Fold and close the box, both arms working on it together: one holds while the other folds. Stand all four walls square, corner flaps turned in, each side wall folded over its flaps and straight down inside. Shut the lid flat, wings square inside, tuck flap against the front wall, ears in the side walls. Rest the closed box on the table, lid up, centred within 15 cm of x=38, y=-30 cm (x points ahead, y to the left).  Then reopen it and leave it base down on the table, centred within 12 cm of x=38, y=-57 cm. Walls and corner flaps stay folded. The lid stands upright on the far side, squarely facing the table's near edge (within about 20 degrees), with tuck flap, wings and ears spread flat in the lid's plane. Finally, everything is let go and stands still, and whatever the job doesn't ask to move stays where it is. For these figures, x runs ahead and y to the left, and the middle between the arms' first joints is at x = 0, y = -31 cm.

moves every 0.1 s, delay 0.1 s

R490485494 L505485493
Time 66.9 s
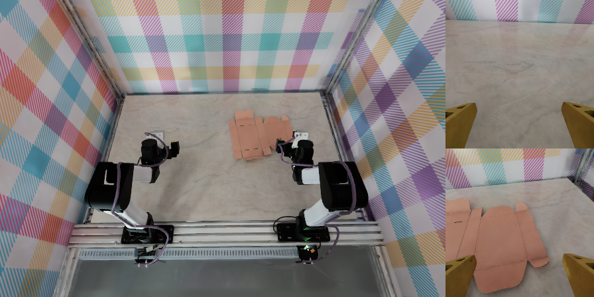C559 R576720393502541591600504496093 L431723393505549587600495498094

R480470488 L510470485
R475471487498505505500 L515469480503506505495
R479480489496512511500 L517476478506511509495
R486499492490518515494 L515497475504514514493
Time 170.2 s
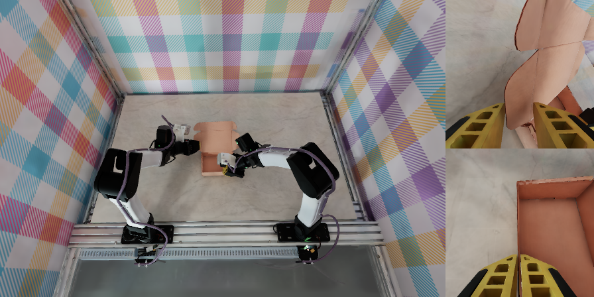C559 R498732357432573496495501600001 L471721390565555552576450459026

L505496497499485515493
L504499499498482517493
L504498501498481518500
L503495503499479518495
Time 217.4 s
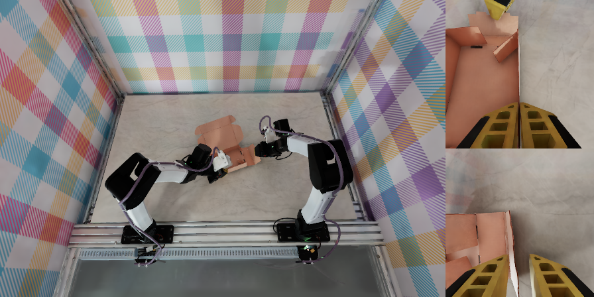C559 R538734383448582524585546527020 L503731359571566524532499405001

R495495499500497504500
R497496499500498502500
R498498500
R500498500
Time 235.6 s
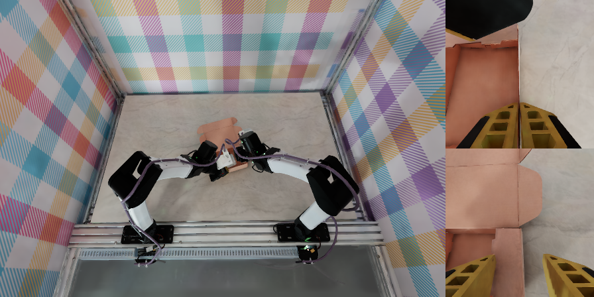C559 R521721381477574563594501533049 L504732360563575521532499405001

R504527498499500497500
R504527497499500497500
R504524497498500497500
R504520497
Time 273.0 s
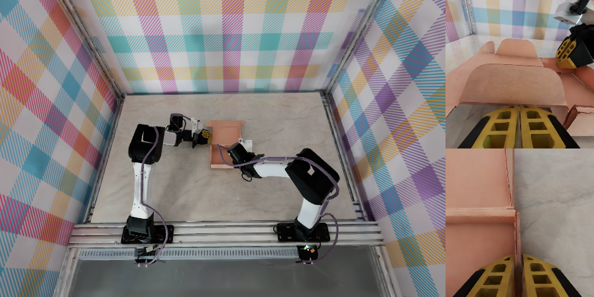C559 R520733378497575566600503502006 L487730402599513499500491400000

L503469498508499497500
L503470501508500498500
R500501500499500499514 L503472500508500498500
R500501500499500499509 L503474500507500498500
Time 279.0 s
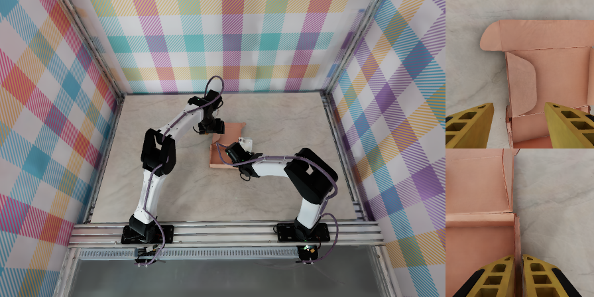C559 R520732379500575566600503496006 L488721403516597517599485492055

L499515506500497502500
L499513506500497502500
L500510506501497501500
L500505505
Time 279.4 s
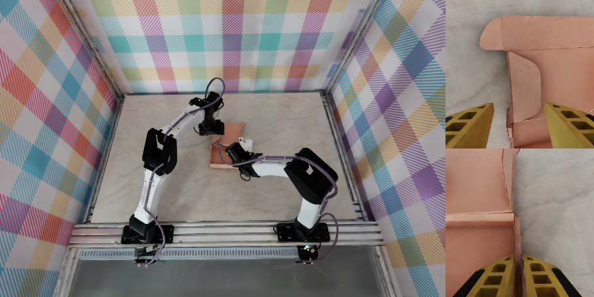C559 R520732379500575566600503496006 L488725403514598516599487494055

L501500504
L501499503
hold
hold
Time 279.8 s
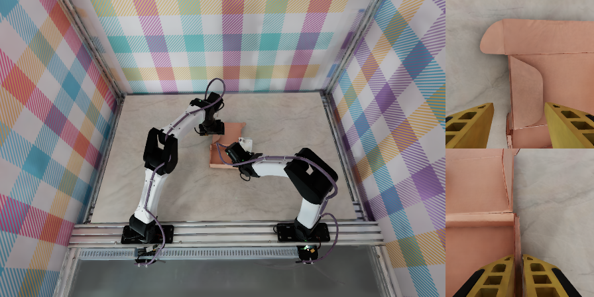C559 R520732379500575566600503496006 L488725404514597518599487495055

hold
hold
L501498500501500504500
L502497500503500508500
L503495501504500511505
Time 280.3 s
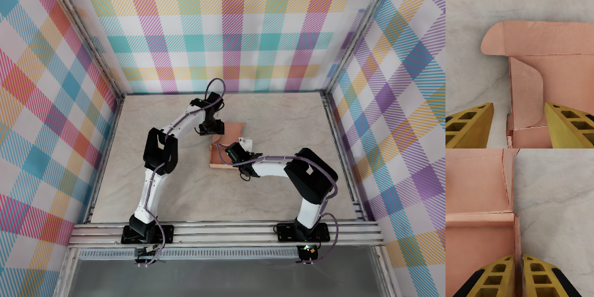C559 R520732379500575566600503496006 L488725405512597519599488495055

L503493501505500513505
L500492501505500514505
L496493500504499515500
L494494500504498516500
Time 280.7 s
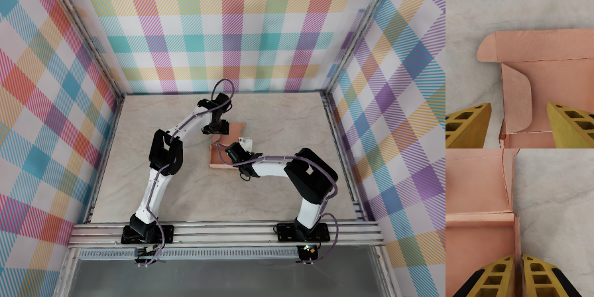C559 R520732379500575566600503496006 L492724406503597525600499493062

L494494499504498516500
L493498498503499514500
L492502497502499510500
L491504497501499508500
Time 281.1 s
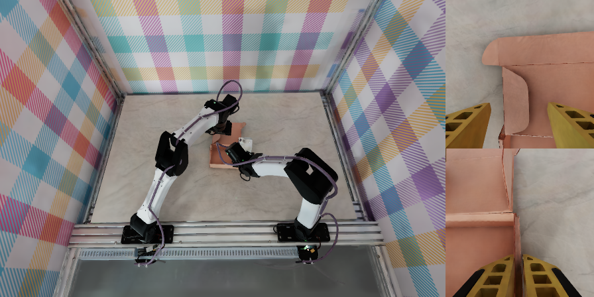C559 R520732379500575566600503496006 L493723407492595530599511493062

L491507497500498506500
L491511495499499506500
L493513494499499506500
L495510496500500504500
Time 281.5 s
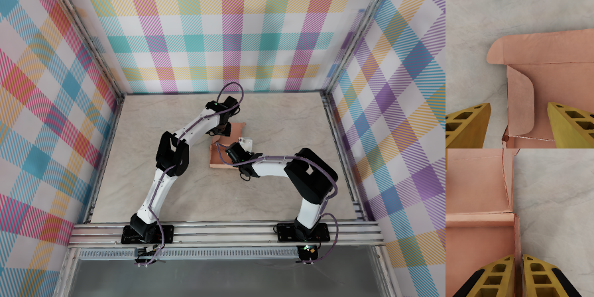C559 R520732379500575566600503496006 L491725406487594531599515494062

L498504499
L498502500
L498499501
L498499500
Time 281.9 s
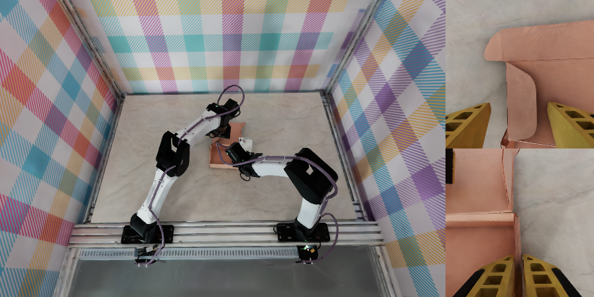C559 R520732379500575566600503496006 L491727405486594531598517494062

L497499499
L498499499
L498499499
L499497499
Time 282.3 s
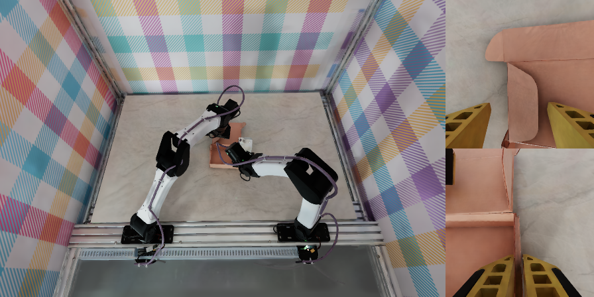C559 R520732379500575566600503496006 L490728406485594531598518494062

L500498499
L500498499
L500498499
L499498499
L499498499
L499498499
L500497500
L500497500
L500497500
L500497500
L500497500
L500497501
L500497501
L500497501
L500497501
L501497501
L501498501
R500499499 L498498501
L496498501
R500499500 L494498501
R500498500 L493498500
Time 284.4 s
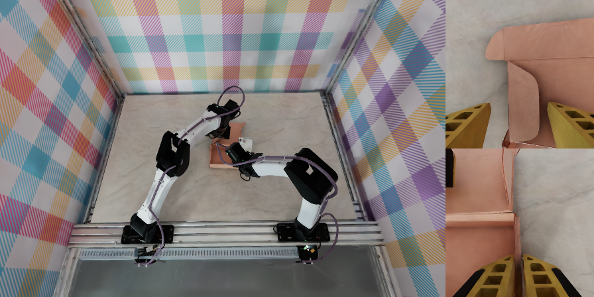C559 R520732379500575566600503496006 L490728405484594530598519494062

R500498500 L493496502
R500498500 L492495503
R500498500 L491493505
R500498500 L490492506
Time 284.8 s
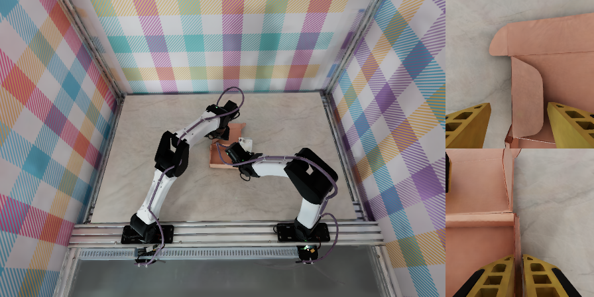C559 R520732379500575566600503496006 L489728404484594530598519493062

R500498500 L488491507501500497500
R500498500 L487490507501500495500
R499498500 L487491506500500493500
R499498499 L489492506500500491500
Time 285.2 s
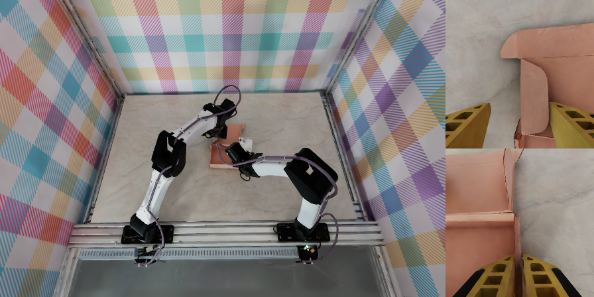C559 R520732379500575566600503496006 L486725404485594530598518494062

R499498500 L492494505500501491500
L494496505500501490500
R500498500 L496497505500502488500
L497498505500501488500
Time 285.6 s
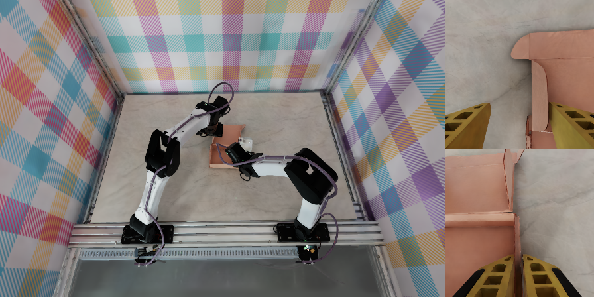C559 R520732379500575566600503496006 L482724405490595530599512495062

L498498505500501488500
L501497506501502490500
L503498505501502493500
L504498505501502495500
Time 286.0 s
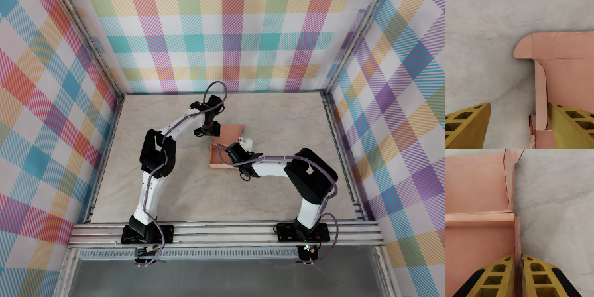C559 R520732379500575566600503496006 L480724405497596529600505495062

L503498504501502495500
L502498504501501496500
L501498504501501497500
L500498503
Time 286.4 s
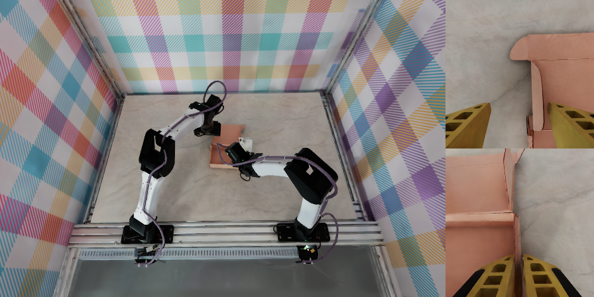C559 R520732379500575566600503496006 L481723405500596530600502494062

hold
hold
hold
hold
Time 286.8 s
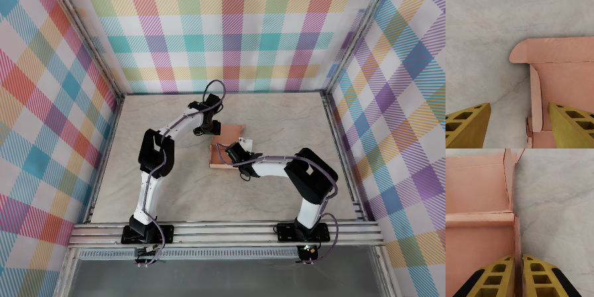C559 R520732379500575566600503496006 L481723406501595530600501494062

L499502499
hold
hold
hold
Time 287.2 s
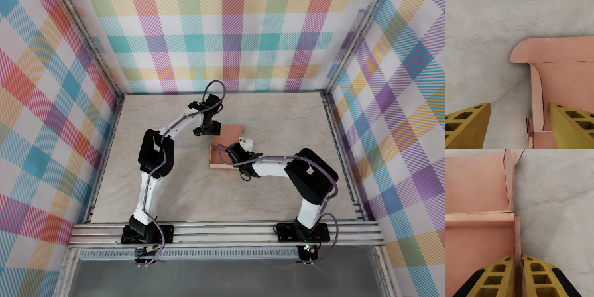C559 R520732378500575566600503496006 L481723406501595530600501494062

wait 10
L499500500
L498500500
L499497500
L500494500
L501490501
L502487501
L501481501
L501477500
L499476499
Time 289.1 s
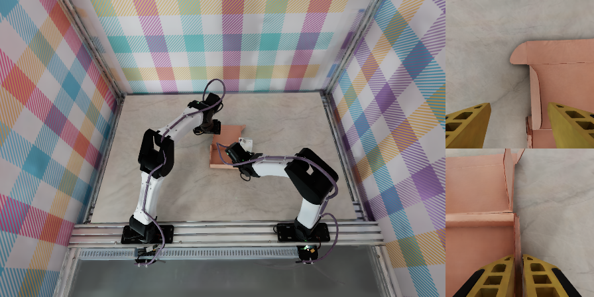C559 R520732378500575566600503496006 L482720407501595531600501494062

L498476497
L494483497494501495506
L490490496490501489506
L487495496487502484508
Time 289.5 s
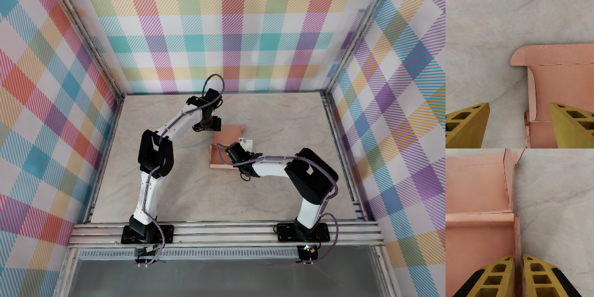C559 R520732378500575566600503496006 L481716407503595530600498494066

L488497495485503482505
L494497493485505480506
L500497491485507478500
L502501491484508477506
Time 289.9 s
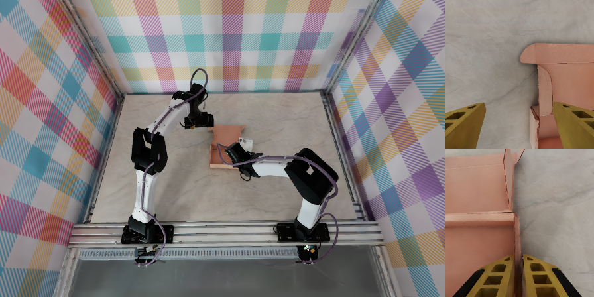C559 R520732378500575566600503496006 L474715408521596518598480497075

L501504491483508477500
L500509491482507478506
L500517490480507478500
L507522488479506478504
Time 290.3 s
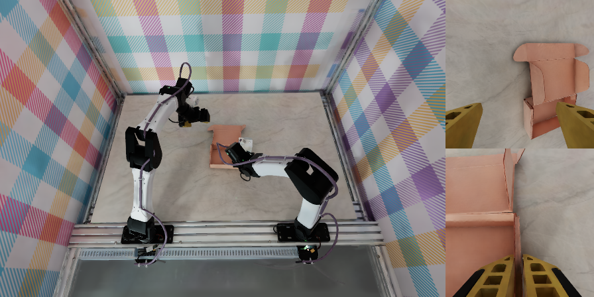C559 R520732378500575566600503496006 L471712410538592511592462496082

L515521489479505477500
L521517490480503476500
L524514492481502475500
L522514492481501475505
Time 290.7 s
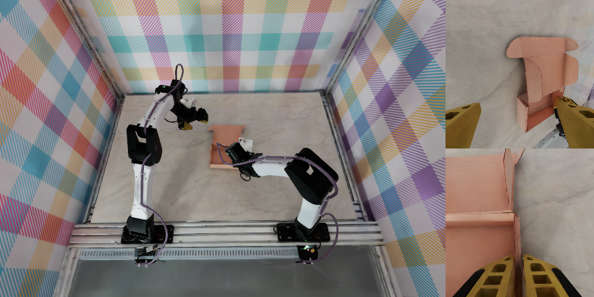C559 R520732378500575566600503496006 L472715410555583499583445500084

L521514494480500475505
L520514495480499475500
L520513495480499475500
L519512493479499475500
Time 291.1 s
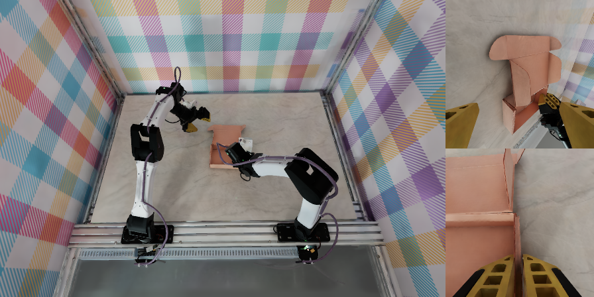C559 R520732378500575566600503496006 L477718411572568491569428508089

L519510494479498475500
L519511492483499480500
L519512490485499486500
L518512490488499491500
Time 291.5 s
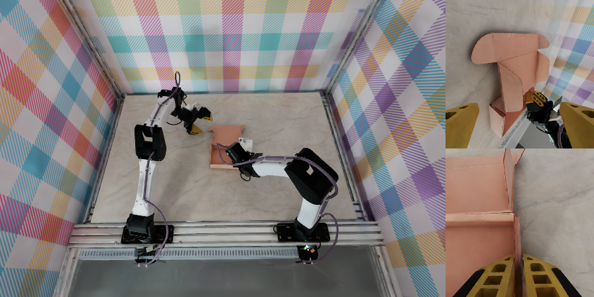C559 R520732378500575566600503496006 L480719412582556486557420515089

L515514490489500493500
L515514491491500494500
L518510492493500494500
L519511491492501495500
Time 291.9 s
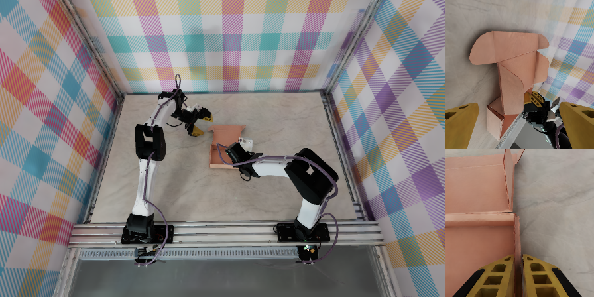C559 R520732378500575566600503496006 L481722411583553486555419519089

L520506491493501495500
L519502493495501495500
L516502493495501495500
L513501492494501495500
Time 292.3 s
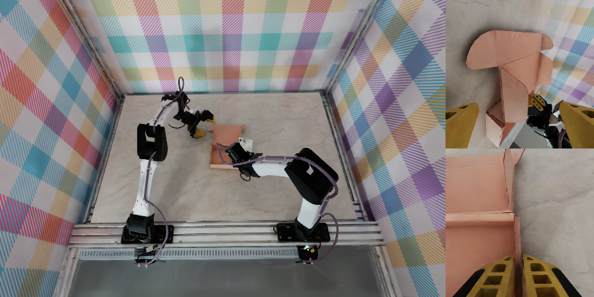C559 R520732378500575566600503496006 L484724410583553485555419520089

L512499493495501495500
L511499492494501495500
L511498492494501495500
L511498492494501495500
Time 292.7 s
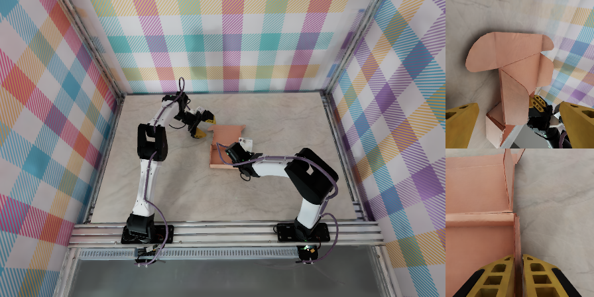C559 R520732378500575566600503496006 L484724411584552485554419520089

L510499492495501496500
L507501494495501497500
L503503495496500498500
L499505497497500500500
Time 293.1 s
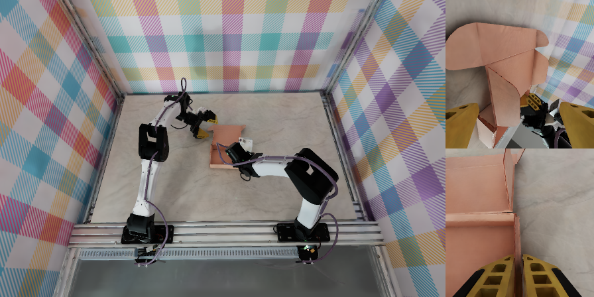C559 R520732378500575566600503496006 L487722409586548483551417521089

L498506498
L498506499
L498506499
L498506500
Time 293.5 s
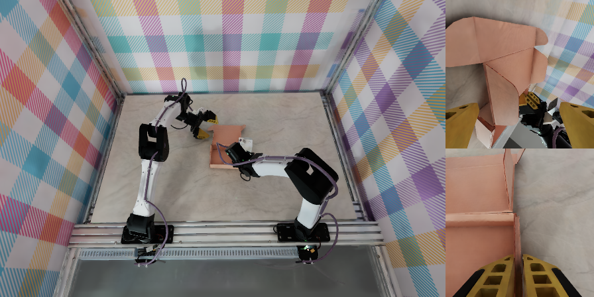C559 R520732378500575566600503496006 L487722409586548482551417522089

L498506500
L498505501
L499504501
L499503501
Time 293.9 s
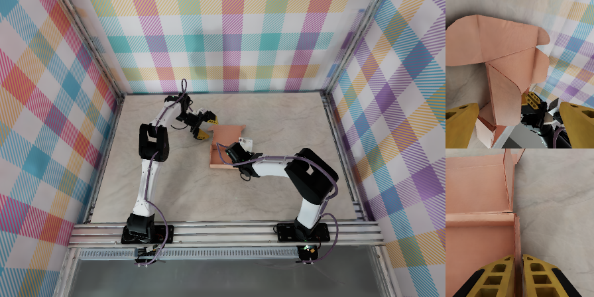C559 R520732378500575566600503496006 L487724408586548481551418524089

hold
L500498502
L500498502
L500498502
L500498502
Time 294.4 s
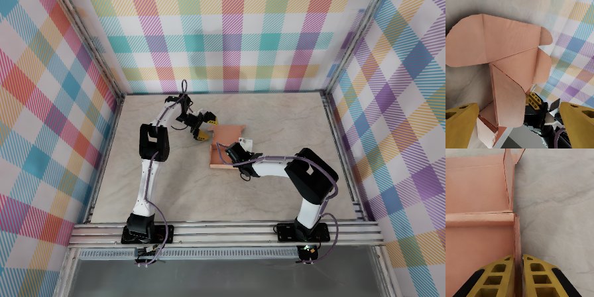C559 R520732378500575566600503496006 L487724408586548481551418524089

hold
hold
hold
L501500498
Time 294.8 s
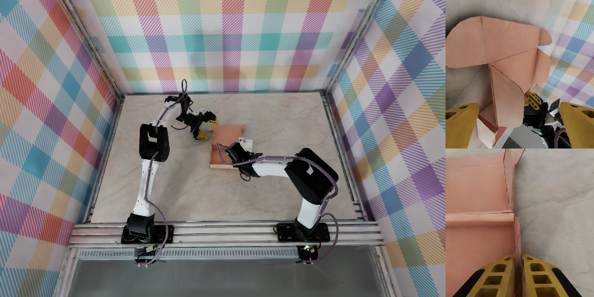C559 R520732378500575566600503496006 L487724408585549481552418523089

L502500496
L503501494502499499500
L504500492
L506494493504499500500
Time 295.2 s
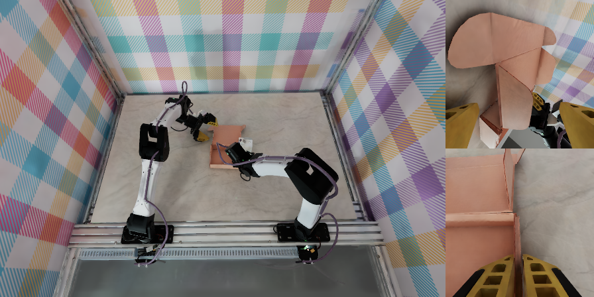C559 R520732378500575566600503496006 L487726407586548481551418524089

L507495494504500500500
L511496495
L514496495
L516496496
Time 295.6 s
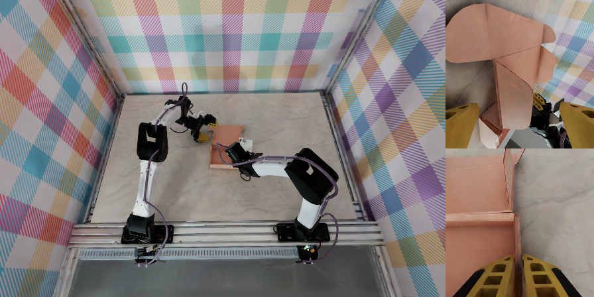C559 R520732378500575566600503496006 L488726406586548483551417522089

L517496496
L516496496
L515496496
L515496496
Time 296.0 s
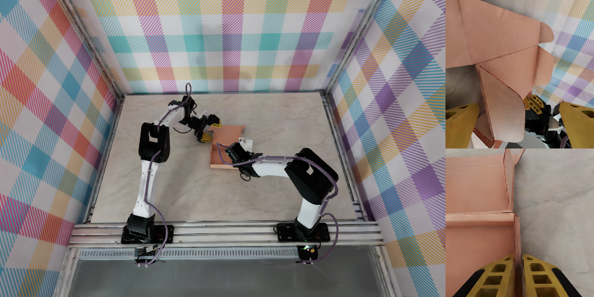C559 R520732378500575566600503496006 L492726406586548482551416521089

L515497496
L512496496502499501500
L509495496503499501500
L505493497506498499500
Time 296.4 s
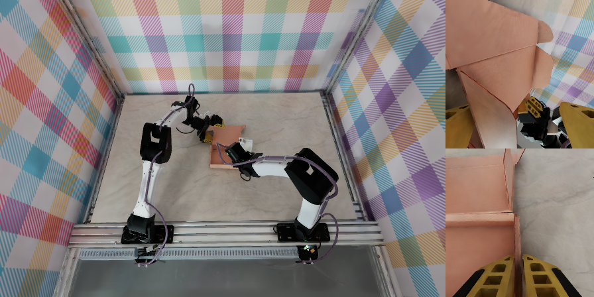C559 R520732378500575566600503496006 L495726405586548482551416521089

L503490497509498496500
L501488497511498493500
L501485499512498491500
L501483500513498490500
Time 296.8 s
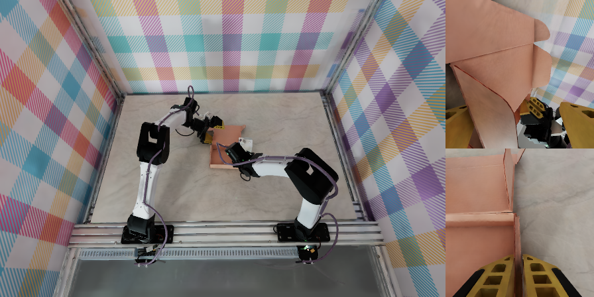C559 R520732378500575566600503496006 L495726403588546487548413515089

L500481501513498489500
L501482502510499491500
L501483503508499493500
L500483503506499494500
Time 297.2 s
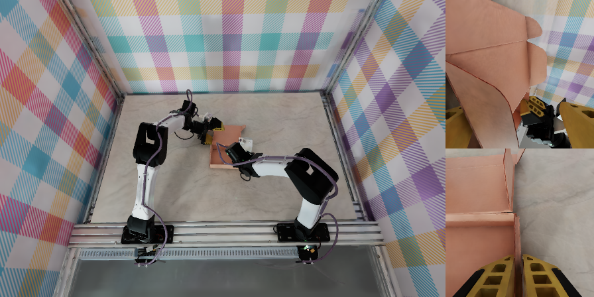C559 R520732378500575566600503496006 L496725403590542491543410509089

L500484502504499495500
L499484501503499496500
L499484500503499497500
L499485500503500497500
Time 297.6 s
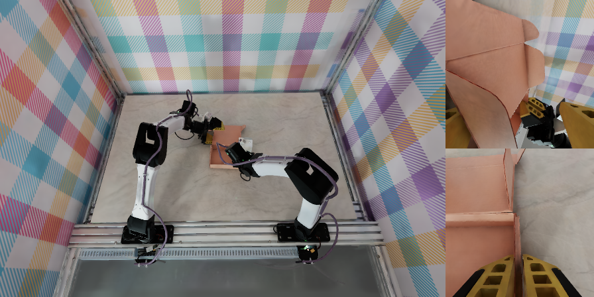C559 R520732378500575566600503496006 L496725403591541492541409508089

L499485501503500497500
L499488503503500497500
L499493502
L499498501
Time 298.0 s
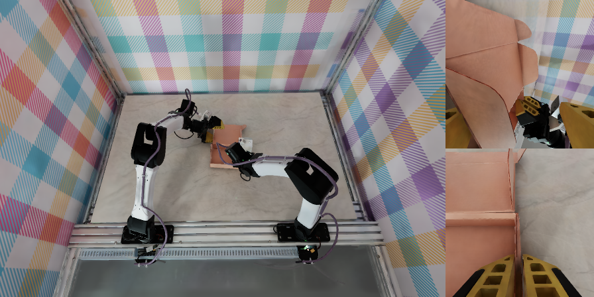C559 R520732378500575566600503496006 L496721403592539493539408506089

hold
hold
hold
L499497499503500496500
L498493498507500492500
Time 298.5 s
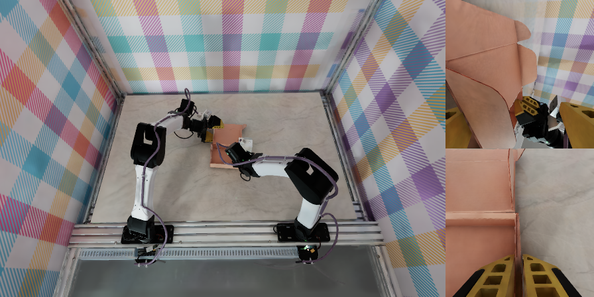C559 R520732378500575566600503496006 L496721403593537493538408505089

L498488499510500489500
L499483502514500487500
L500481504517501487500
L501482502519502489500
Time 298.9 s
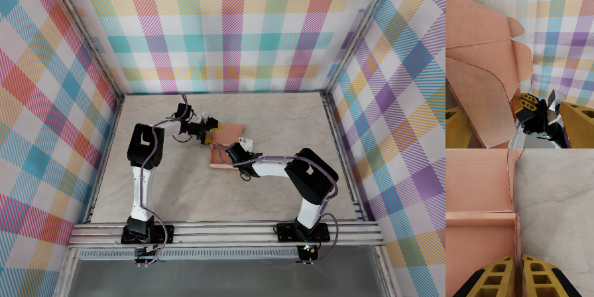C559 R520732378500575566600503496006 L494720401595530496530404500089

L501483502521502490500
L500483501522502491500
L500483500522502491500
L500484500522502491500
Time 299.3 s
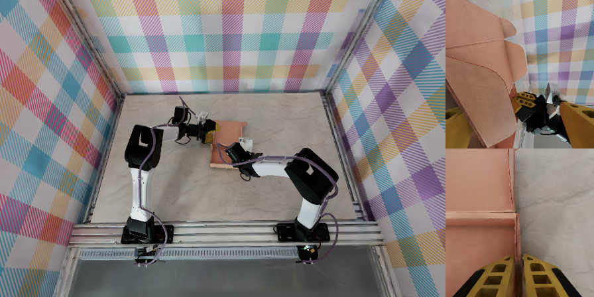C559 R520732378500575566600503496006 L494717400598521498521403484089

L501486502517501493500
L501488504512500495500
L501490505508500497500
L501493504505500499500
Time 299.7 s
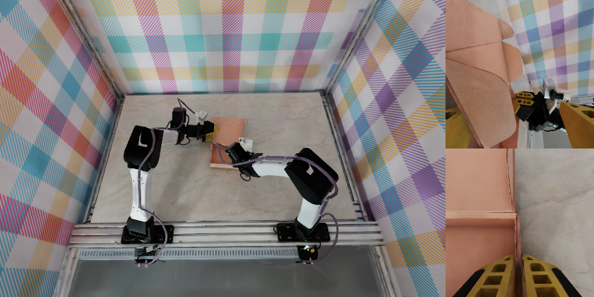C559 R520732378500575566600503496006 L494715399599514499514405471089

L501496504504499500500
L501497504503499500500
L501497504503499500500
L501498504
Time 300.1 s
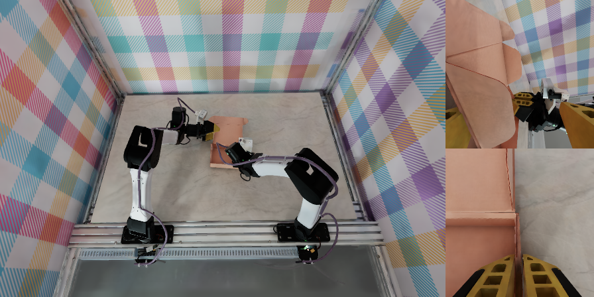C559 R520732378500575566600503496006 L494714399599514499513406470089

L500498503
L500499503
L500499503
L500499503
L500499503
L500499503
L500499503
L500499502
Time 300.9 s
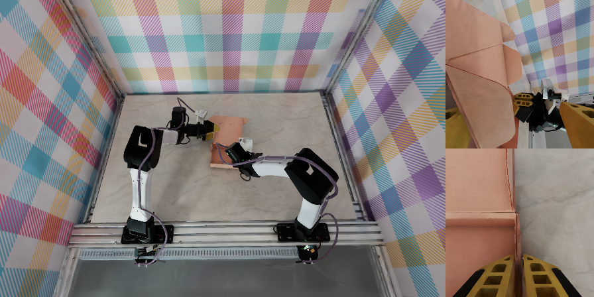C559 R520732378500575566600503496006 L494714400599514500513406469089

L501499502
hold
hold
hold
